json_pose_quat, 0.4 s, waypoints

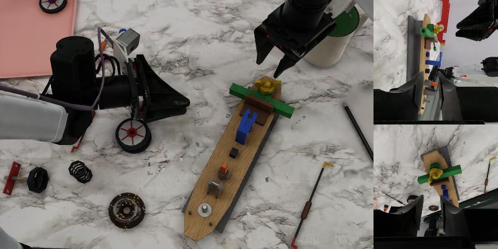R 365 -108 154, 4 2 -100, -71 -70 -4, 33. L 313 54 106, 28 -93 -24, -1 -25 97, 25. Camera 1 -1 697, 41 6 -91, 4 -100 -5
{"right": {"position": [0.365, -0.108, 0.154], "rotation": [0.017, -0.923, 0.384, -0.012], "gripper": 0.033}, "left": {"position": [0.313, 0.054, 0.106], "rotation": [0.605, 0.783, 0.083, 0.116], "gripper": 0.025}}

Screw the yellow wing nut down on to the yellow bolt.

{"right": {"position": [0.362, -0.107, 0.146], "rotation": [0.004, -1.000, 0.025, -0.002]}, "left": {"position": [0.310, 0.053, 0.110], "rotation": [0.606, 0.782, 0.084, 0.120]}}
